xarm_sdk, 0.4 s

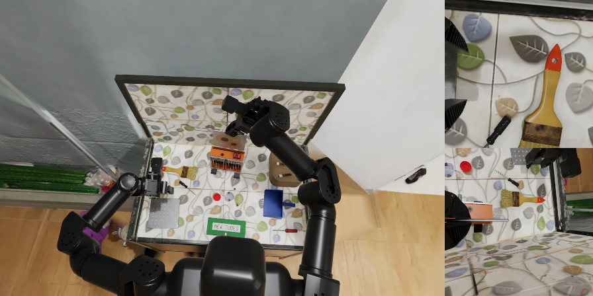R 576 24 351, 7 49 -87, 99 -13 1, 4. L 397 328 52, 15 1 -99, 4 -100 0, 59. Camera 51 26 1262, 44 2 -90, 5 -100 0
right.set_servo_cartesian([576.3, 24.2, 350.6, 179.4, -29.9, 82.8])
right.set_gripper_position(36)
left.set_servo_cartesian([396.6, 327.7, 51.5, -179.8, -8.9, 2.5])
left.set_gripper_position(530)

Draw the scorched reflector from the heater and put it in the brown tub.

right.set_servo_cartesian([568.2, -68.1, 349.6, 173.7, -30.2, 88.3])
right.set_gripper_position(0)
left.set_gripper_position(542)
